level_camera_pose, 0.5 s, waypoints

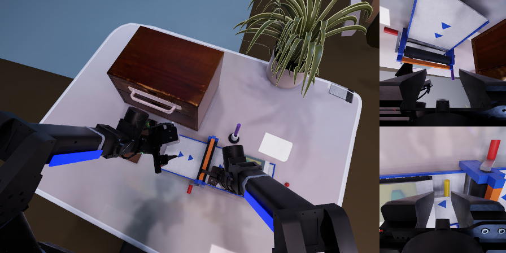R 91 736 106, -13 98 15, -93 -17 32, 28. L -68 656 201, 69 71 12, -18 1 98, 60. Camera 803, -2 92 39, 100 2 0
R523684277487598515407483532028 L483664300569571512482501598060

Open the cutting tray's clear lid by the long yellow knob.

R522680276487598515407483532028
